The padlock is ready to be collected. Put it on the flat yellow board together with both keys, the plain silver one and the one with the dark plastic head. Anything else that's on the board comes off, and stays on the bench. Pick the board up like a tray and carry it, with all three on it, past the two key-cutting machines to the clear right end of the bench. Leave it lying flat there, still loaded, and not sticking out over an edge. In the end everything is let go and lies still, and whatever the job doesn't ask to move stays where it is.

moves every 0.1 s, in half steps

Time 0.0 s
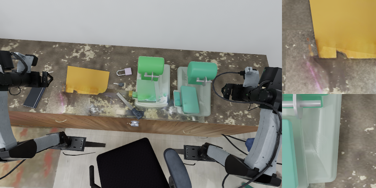C569 R601662319506588547600497493098 L375662334501589546600502493098

R506500498 L513510506500506500460
R511500498500500496500 L527522509500510500460
R519500497498500494500 L547534518500522500479
R526500496498500489500 L561538518501528502500
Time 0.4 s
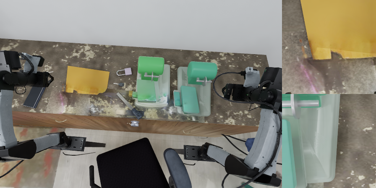C569 R602662319507588547600496492098 L379667336504589544599502487057

R530500495497500488500 L567540519503536501500
R530500495498500485500 L570540517503542501500
R533498496496500483500 L570538517503548501500
R535498495495500482500 L576540518502554499500
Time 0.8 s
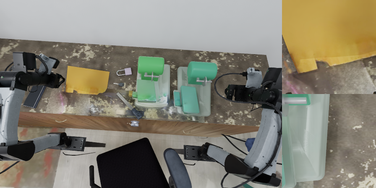C569 R606662318512588546599491492098 L389675340512589543594503467057

R536498496496500479500 L577542520501558497500
R536496496496500479500 L577548520499560498500
R536494496496500479500 L577544520499560498500
R536494496496500479500 L577542517499562498500
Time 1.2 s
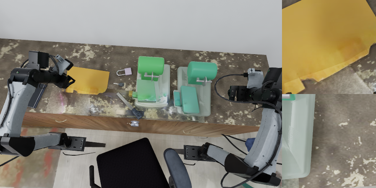C569 R610663317519588543598483493098 L399683345522590537582503443057

R534494497499500479500 L576540518500562496500
R535494499499500479500 L575542517500562496500
R533496496496502479500 L573540515501562494500
R533496493496502479500 L575538514501562494500
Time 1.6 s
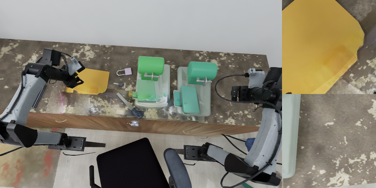C569 R614662317526587542596474493098 L409692348531591526563501422057

R533496493496502479500 L575536517501562494500
R532496494496500479500 L577534520504564495500
R532496491496500479500 L578524526507564493500
R534494490496502479500 L580516532511562491500
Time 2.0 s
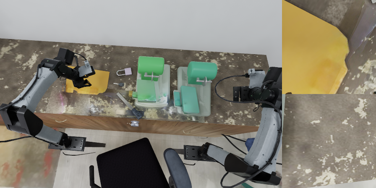C569 R617663317533586540594466494098 L418702350536593512538497407057

R534492490496502479500 L582516533510562489500
R534490490498502478500 L583522530508562490500
R536490489498502478500 L584526527508560490500
R536490486498502478500 L585528526505560490500
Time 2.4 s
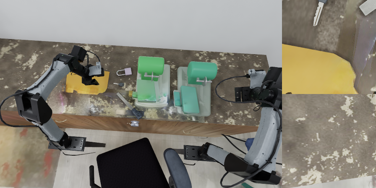C569 R622664317540583538591459494098 L430709356538592501510498400057

R534488486499502479500 L580524525505554490500
R530486483498500482500 L572520523505546490500
R525486487500500486500 L561512518505536490500
R519486488501500487500 L546500513505526490500
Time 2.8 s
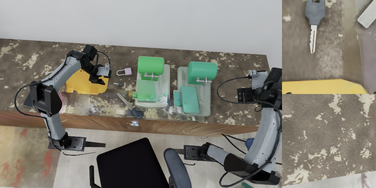C569 R625664316545581536588453495098 L438715359538592493489497401057

R515486490501500490500 L542496511505520490500
R514486489502502492500 L541496512502516489500
R515486490504502491500 L542500511501516490500
R514486491504502491500 L539502509501514490500
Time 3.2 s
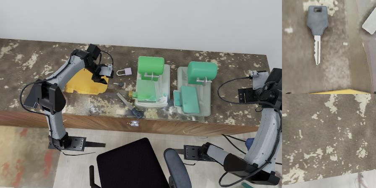C569 R627664315547581536587451495098 L442717360538592491482498402057

R512488492502500492500 L538500507502512492500
R511486491502500492500 L536496508502512492500
R512486492502502492500 L536494508502512492500
R512486492503502493500 L533498507501512490500
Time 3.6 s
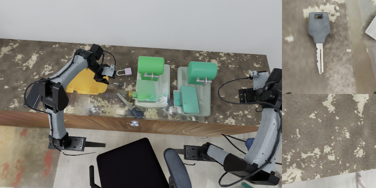C569 R627664315548580535587450496098 L444719361538592490479498402057

R512488492503502493500 L529496505501510490500
R510488494503502493500 L525492503501506490500
R506488494503500493500 L523488502501506490500
R506488494503500493500 L523488502501506490500
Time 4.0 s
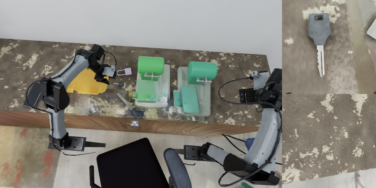C569 R628663315548580536586450496098 L445720361538592489477498403057

R506488494504500495500 L523488502502504492500
R505488492 L523486502502504492500
R502492496 L520490502500504493500
R502496499 L513494501500502496500
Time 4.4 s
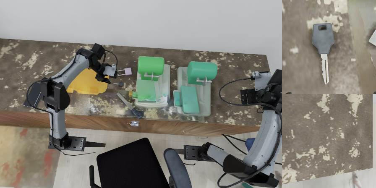C569 R629662314550579537585448495098 L447718362541591489476500403057

L504500500
hold
hold
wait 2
L524510497502498503500
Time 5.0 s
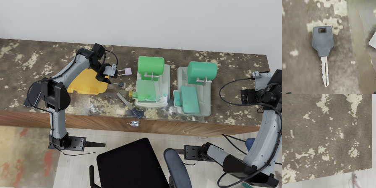C569 R629662314550578537585448495098 L448718362541590488475499403057

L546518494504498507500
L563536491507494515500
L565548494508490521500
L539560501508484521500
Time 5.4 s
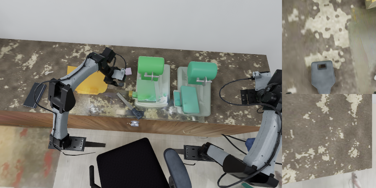C569 R629662314550578537585448495098 L460723359538592491472502404057

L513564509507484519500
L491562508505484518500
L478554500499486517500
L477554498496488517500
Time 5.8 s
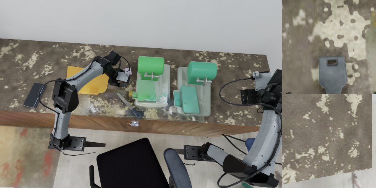C569 R629662314550578537585448495098 L462729360533594496477504403057

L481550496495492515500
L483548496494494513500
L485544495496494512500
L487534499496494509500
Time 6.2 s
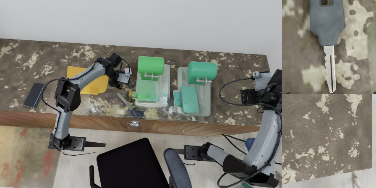C569 R629662314550578537585448495098 L462734360530595493477500403057

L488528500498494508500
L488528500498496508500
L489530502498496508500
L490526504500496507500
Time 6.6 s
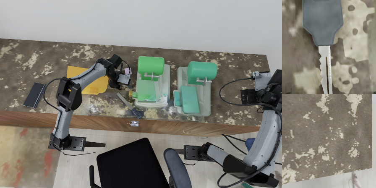C569 R629662314550578537585448495098 L461737359529595491478498403057

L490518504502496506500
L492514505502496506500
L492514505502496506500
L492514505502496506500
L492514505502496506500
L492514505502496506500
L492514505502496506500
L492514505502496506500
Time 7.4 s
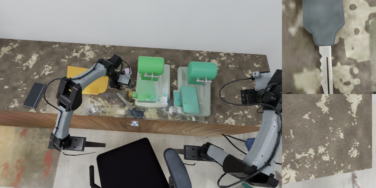C569 R629662314550578537585448495098 L461738359528596492478498402057

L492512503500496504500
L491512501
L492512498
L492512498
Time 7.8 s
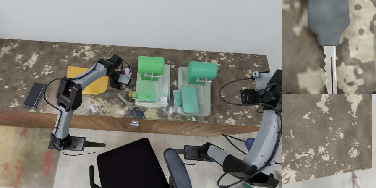C569 R629662314550578537585448495098 L461738360528596493479499402057

L493512497
L493512497
L492510498
L491512496
L493512497
L492510495
L496498498499500503500
L500484500
L511480498500500496500
L523478499500500486500
L532476494497500473500
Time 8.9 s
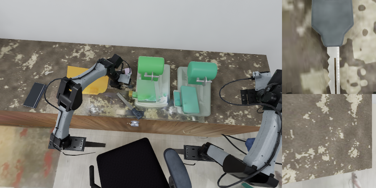C569 R629662314550578537585448495098 L462738361529595494480500402057

L542474488494500464500
L543474478488500458500
L544474472485502455500
L545476469484502453500
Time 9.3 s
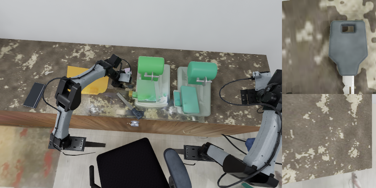C569 R629662314550578537585448495098 L468738362547588494482503402057

L542478466484504453500
L539482464484504460500
L532484465485504469500
L526486467488504477500
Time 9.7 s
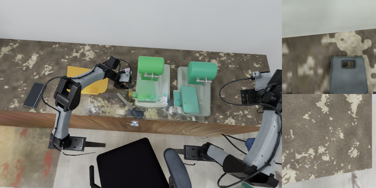C569 R629662314550578537585448495098 L473738360563577491484502401057

L524486471490504480500
L518488472492506484500
L512494474494506490500
L508500476492506495500
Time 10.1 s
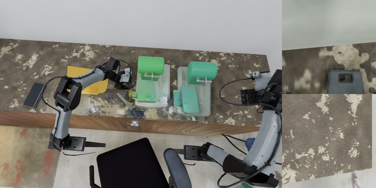C569 R629662314550578537585448495098 L475738359568573490484501401057

L507504477493506497500
L506502480493506497500
L507502477493506497500
L506502480494506499500
L506502480494506499500
L506502480494506499500
L506502480494506499500
L507502481496506498500
L507502481496504498500
L505502485
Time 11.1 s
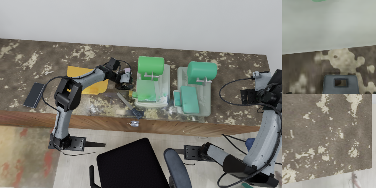C569 R629662314550578537585448495098 L476738358568572489483501401057

L501502487
L499502491
L498502494
L498502494
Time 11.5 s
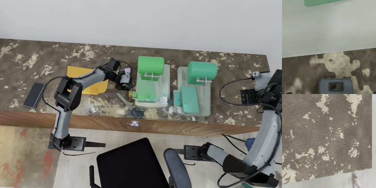C569 R629662314550578537585448495098 L477738358569571487482500402057

L498502497
L496502498
hold
L497502499
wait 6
L497502499499500503460
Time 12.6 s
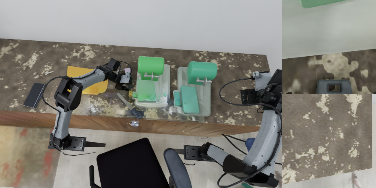C569 R629662314550578537585448495098 L477738357569571487482500402046

L497502499499500503460
L500500500500500500465
L500500500500500500478
L500500500500500500478
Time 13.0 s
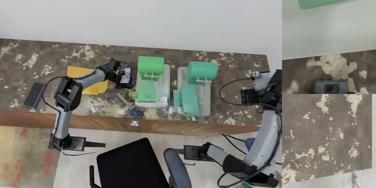C569 R629662314550578537585448495098 L477738357569571487481500402023

L500500500500500500478
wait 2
L499488503502500499490
L499476503503500498490
L498460501507500496490
L497442502507500493490
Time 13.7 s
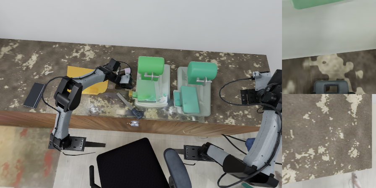C569 R629662314550578537585448495098 L477738356569571486481499402023

L483420506507498496490
L468400513507498496490
L448394526513496494490
L438388540519496488490
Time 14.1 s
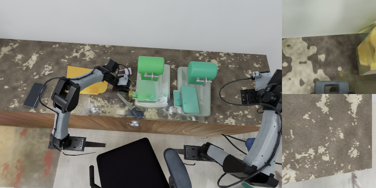C569 R629662314550578537585448495098 L470737350564574479482488402023

L423392551522496486490
L419402551524496485490
L420410546525498484490
L421416540527500483490
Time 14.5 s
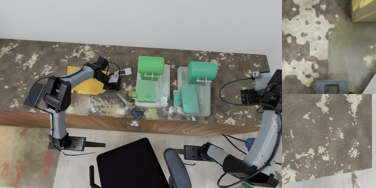C569 R629662314550578537585448495098 L456734352563575480486486402023

L421416540527500483490
L421416540529500482490
L421418540529500482490
L421424540529500482490
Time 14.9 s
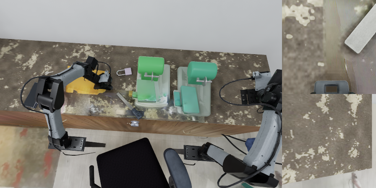C569 R629662314550578537585448495098 L441733353563575481487486402023

L427438542529500482490
L436448541529500482490
L455448538529500482490
L476458534527502483490
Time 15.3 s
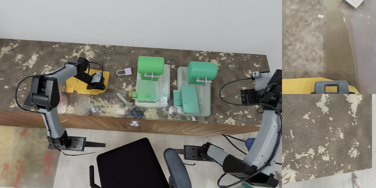C569 R629662314550578537585448495098 L431735353564575483488488402023

L491466534525500484490
L495470537524500485490
L494470539522498486490
L493476538520498487490
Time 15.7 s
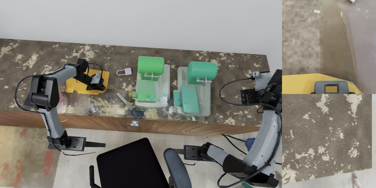C569 R629662314550578537585448495098 L431737353566573484486491401023

L493478538520496490490
L492484536516496492490
L491490534516496495490
L488496534514498496490
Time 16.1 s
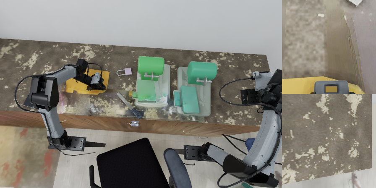C569 R629662314550578537585448495098 L431737354568572486487493401023

L487498532514498496490
L486498530513496499490
L486498530513496499490
L485498529511496502490
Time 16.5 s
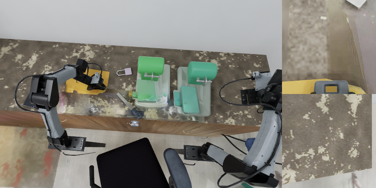C569 R629662314550578537585448495098 L432737354570570486486494401023

L484498527511496502490
L484498527511498502490
L484498527511498502490
L484498527509498504490
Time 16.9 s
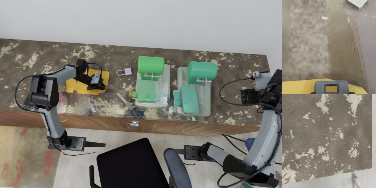C569 R629662314550578537585448495098 L432737355570570487486495401023

L484498524509496504490
L488496522507498503490
L491496515505498504490
L495496510
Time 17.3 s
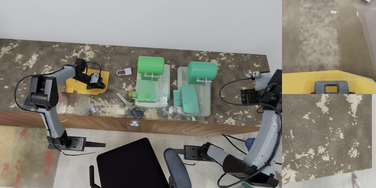C569 R629662314550578537585448495098 L430737357570570490487498401023

L497496507
L497496507
L499496506
L499496503
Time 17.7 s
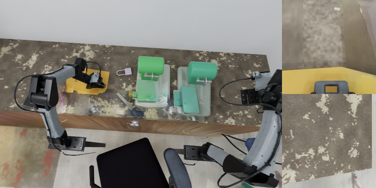C569 R629662314550578537585448495098 L430737357569572491488499401023

hold
L502496499
L503496501
L503496501
L503496501
L503496501
hold
L502490499503500498540
L502484499505500497540
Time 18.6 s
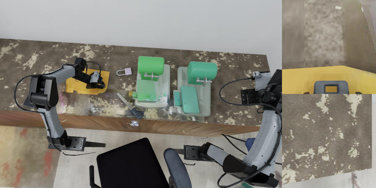C569 R629662314550578537585448495098 L429737358569572491488499401046

L502470499507500496540
L503454498510500494532
L511432502508498495525
L520408509508494495510
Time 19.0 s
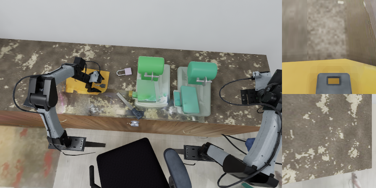C569 R629662314550578537585448495098 L428736358567574492489499401092

L537394524506490494500
L550388542506486494500
L562398549504484495500
L573412544500482496500
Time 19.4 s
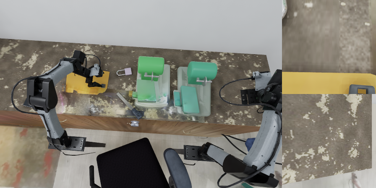C569 R629662314550578537585448495098 L431726366564576499497501400092

L576424544498480497500
L573436544496480498500
L567454538493482497500
L561470530491484496500
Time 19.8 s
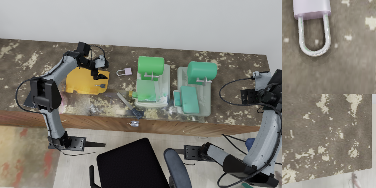C569 R629662314550578537585448495098 L439718376562578507508503400092

L555476520491488496500
L545476507494492494500
L543472504496496493500
L543472504496498490500
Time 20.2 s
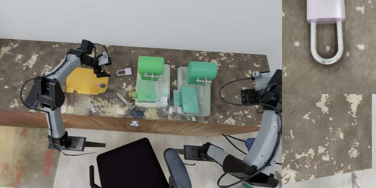C569 R629662314550578537585448495098 L442718379559580510515501401092

L544470505499500491500
L545474500496502490500
L544476498497504492500
L542476499499504491500
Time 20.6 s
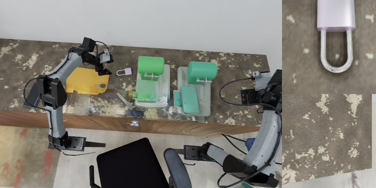C569 R629662314550578537585448495098 L444716382558580511517501402092

L541474498499504491500
L540474496498504489500
L537476491498506489500
L535480487498506489500
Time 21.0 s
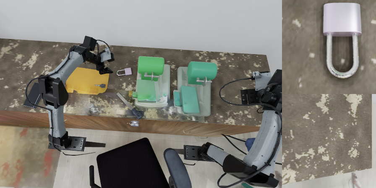C569 R629662314550578537585448495098 L445716384558580512519501402092

L534480483498506489500
L533480484498506489500
L533480484499508491500
L533480484499508491500
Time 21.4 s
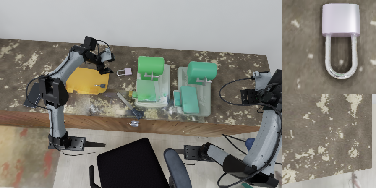C569 R629662314550578537585448495098 L446716383558580511518500402092

L529480486499508491500
L521482489499504491500
L511486495500502493500
L503490498
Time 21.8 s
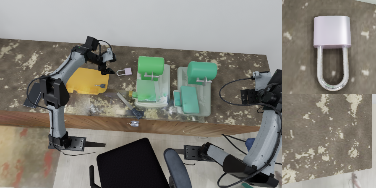C569 R629662314550578537585448495098 L449715382561579509516499401092

L502492499
L500494500
L498494501
L498496501
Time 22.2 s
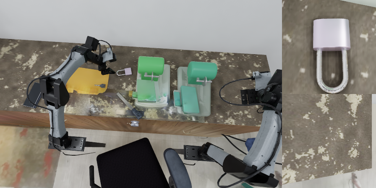C569 R629662314550578537585448495098 L449714382562578509516499401092

L497496499
L497496499
L499496498
L499498498
L497498499
L498498497
L498498497
L499496498
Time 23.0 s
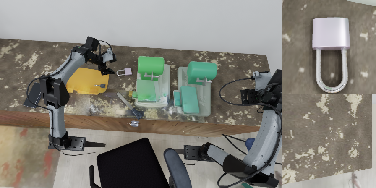C569 R629662314550578537585448495098 L449715382562578509516498401092

L498492501
L498494501
L498496501
hold
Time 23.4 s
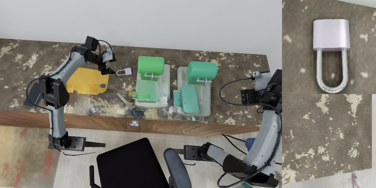C569 R629662314550578537585448495098 L449714382562578509516499401092

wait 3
L519506504
L538510507
L562518512502500503500
L584524520
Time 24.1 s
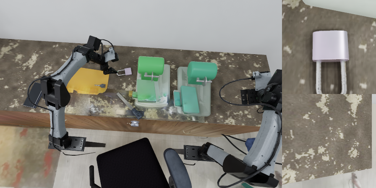C569 R629662314550578537585448495098 L455711382563577511515502401092

L589548524502498503500
L581574522497494507500
L554598518494492509500
L532602517495492508500
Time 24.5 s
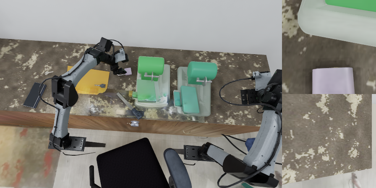C569 R629662314550578537585448495098 L468716385563577514515505401092

L516590514495494508500
L501594502489496509500
L500602496486498511500
L499606491484498512500
